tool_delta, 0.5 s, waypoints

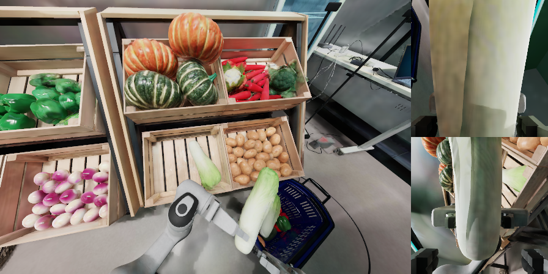R 187 545 -55, -82 0 58, 12 98 16, 78. L 143 540 1, 81 0 -58, -12 -98 -17, 74. Camera 1160, 2 78 63, 100 -2 0

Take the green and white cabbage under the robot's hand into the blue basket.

R500499556500500500500 L500500500500500500459
